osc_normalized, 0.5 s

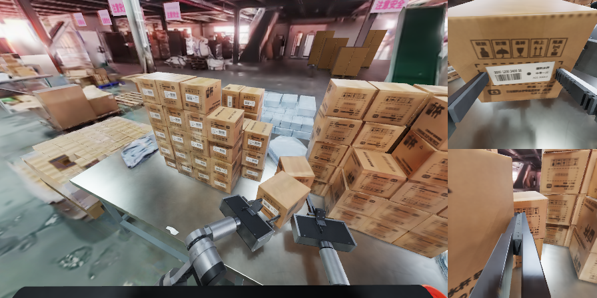R 512 -332 245, 98 -17 -6, -17 -99 -1, 0. L 465 -164 251, 53 -74 -42, -82 -58 0, 78. Base. Head 0 36. Camera 141 -1 754, 81 0 -58, 0 -100 0

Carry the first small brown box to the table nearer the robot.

[-0.013, -0.017, -0.179, 0.002, 0.001, -0.001, 1.00, -0.011, -0.018, -0.177, 0.001, 0.001, -0.001, -0.65, 0.000, 0.000, 0.000, 0.000, 0.000]
